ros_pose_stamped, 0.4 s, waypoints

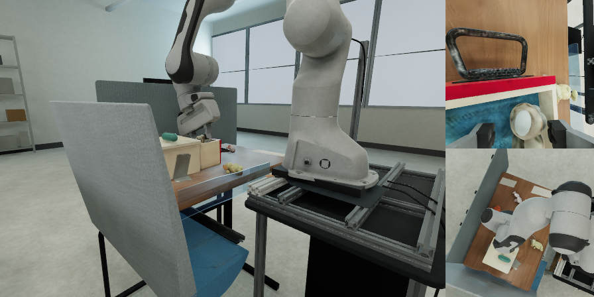R 354 66 93, -40 0 -92, -92 0 40, 49. Camera -238 576 229, 68 -70 -22, -72 -70 0
pose: {position: {x: 0.3541, y: 0.0660, z: 0.0925}, orientation: {x: 0.690, y: -0.694, z: -0.146, w: 0.144}}
gripper: {position: 0.0494}

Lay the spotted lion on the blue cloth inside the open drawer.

pose: {position: {x: 0.3611, y: 0.0762, z: 0.1383}, orientation: {x: 0.727, y: -0.651, z: -0.158, w: 0.151}}
gripper: {position: 0.0503}
